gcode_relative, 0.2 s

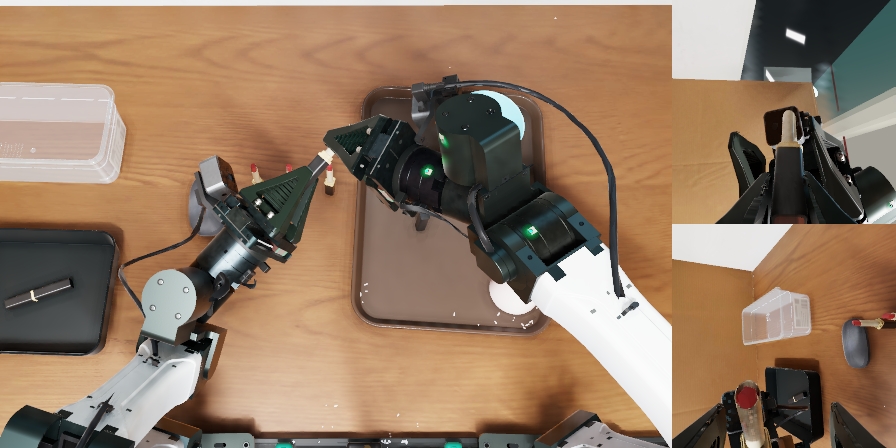R 329 31 301, 51 74 -45, -8 -48 -88, 49. L 298 76 292, 67 -69 29, -11 30 95, 14. Camera 26 42 908, 34 0 -94, 0 -100 0

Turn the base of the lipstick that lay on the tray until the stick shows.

T1 G91 G1 X0.0 Y-0.4 Z-0.2 A0.2 B-0.2 C0.0 S47.8
T2 G91 G1 X0.0 Y0.0 Z0.0 A0.1 B-0.1 C0.0 S0.0
